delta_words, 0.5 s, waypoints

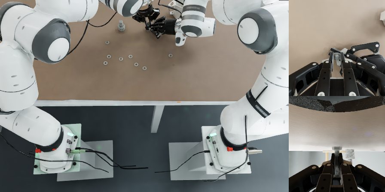R 35 960 776, -85 42 33, -36 1 -93, 10. L 33 922 774, 17 97 14, 98 -18 6, 18. Camera 985, 1 93 37, 100 -2 0

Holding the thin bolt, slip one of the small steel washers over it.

R right 1 down 6 near 2 tipright 1 close 10 L right 1 up 2 away 1 ccw 1 open 13
